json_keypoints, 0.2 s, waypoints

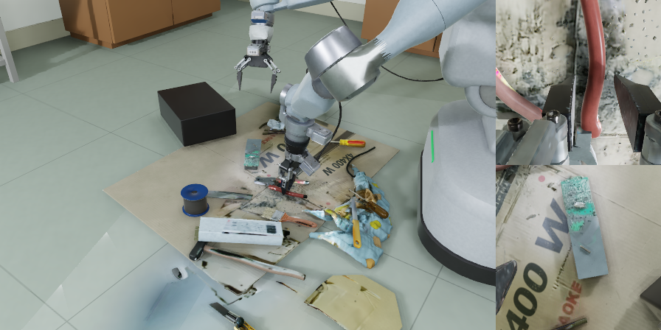R 572 -186 209, -3 45 -89, 100 8 0, 101. L 405 50 21, 12 -4 -99, 31 95 0, 27. Camera 197 1084 791, 25 -80 -55, -95 -30 0
{"right": {"points": [576.4, -240.2, 316.6, 511.9, -191.1, 209.3, 632.9, -181.7, 209.6]}, "left": {"points": [390.3, 54.1, 139.8, 412.4, 71.9, 20.8, 397.6, 27.2, 20.7]}}

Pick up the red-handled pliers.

{"right": {"points": [576.2, -240.4, 316.4, 511.8, -190.6, 209.4, 632.9, -181.6, 209.6]}, "left": {"points": [391.8, 54.5, 134.1, 412.6, 71.6, 15.0, 398.1, 27.9, 15.0]}}
